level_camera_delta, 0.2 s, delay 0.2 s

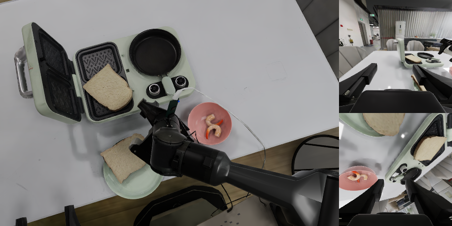R -8 607 172, -3 83 56, -75 -39 54, 49. L -266 577 -72, -25 5 97, 97 2 25, 84. Camera 763, 1 96 27, 100 -1 0

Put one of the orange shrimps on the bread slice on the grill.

R556533483467481481491 L500500500
